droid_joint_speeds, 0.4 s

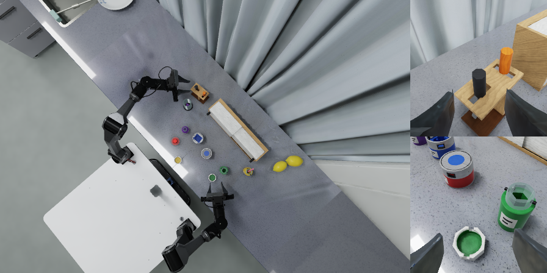R joints -13 78 -44 68 56 -102, 306 -201 96, 50 67 -55, 80 -60 1, 56. L joints 18 114 -97 -68 53 84, 542 296 140, 72 -54 -43, -60 -80 0, 46. Camera 358 -55 1299, 6 7 -100, 75 -66 0

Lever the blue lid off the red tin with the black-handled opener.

[-0.01, 0.00, -0.01, 0.00, 0.00, -0.01, 0.46, -0.06, 0.07, -0.05, 0.00, -0.08, -0.03, 0.57]
